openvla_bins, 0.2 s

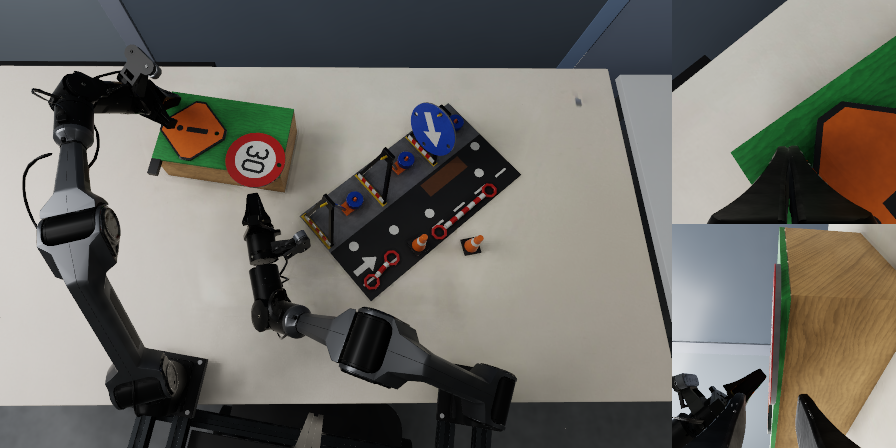R -166 -48 918, -20 -94 29, -2 30 95, 28. L -348 -267 960, 46 -22 86, 71 68 -20, 0. Camera 970, 1 -30 -95

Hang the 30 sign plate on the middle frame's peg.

126 117 132 128 129 130 117 127 128 128 127 129 128 0
